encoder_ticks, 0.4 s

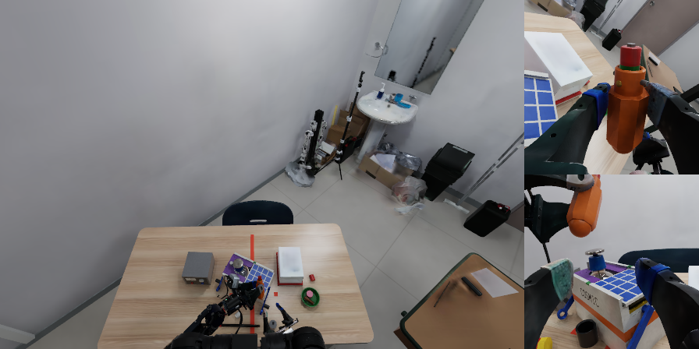R joints -34 11 -13 77 -2 11 70, 175 -82 197, 86 37 35, 43 -89 -13, 50. L joints 2 -35 39 115 -62 -9 10, 241 -33 268, 53 -85 -7, -64 -45 62, 30. Camera -86 -20 1222, 70 -3 -71, -3 -100 2
1659,2170,1902,2926,2029,2177,2845,50,2071,1650,2491,3354,1338,1944,2158,30

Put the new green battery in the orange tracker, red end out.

1721,2147,1886,2834,1999,2147,2894,50,2142,1750,2512,3158,1312,1785,1995,0
